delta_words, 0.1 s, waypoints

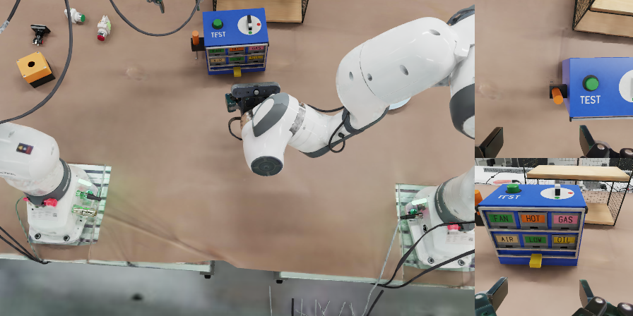R 37 954 553, -6 51 86, 100 -1 7, 82. L -145 788 687, 1 100 -1, 100 -1 8, 82. Camera 1061, 0 94 34, 100 0 0

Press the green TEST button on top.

R right 0 tipaway 0 open 1 L right 1 down 1 near 2 ccw 1 open 1
